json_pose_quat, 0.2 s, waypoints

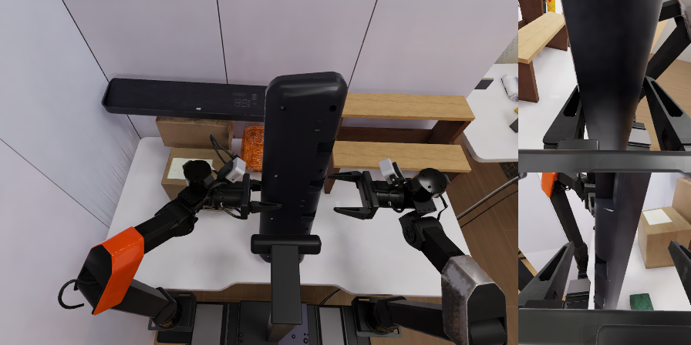R 212 -129 331, 3 100 2, 99 -3 -16, 92. L 203 9 319, 0 -100 -4, -97 -1 25, 53. Camera -111 40 901, 55 2 -84, 2 -100 -1
{"right": {"position": [0.212, -0.129, 0.331], "rotation": [0.537, -0.541, -0.443, -0.472], "gripper": 0.092}, "left": {"position": [0.203, 0.009, 0.319], "rotation": [0.549, 0.569, -0.442, 0.424], "gripper": 0.053}}

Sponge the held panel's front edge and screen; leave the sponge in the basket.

{"right": {"position": [0.217, -0.111, 0.300], "rotation": [0.509, -0.571, -0.434, -0.476], "gripper": 0.094}, "left": {"position": [0.200, 0.039, 0.337], "rotation": [0.550, 0.562, -0.431, 0.442], "gripper": 0.012}}
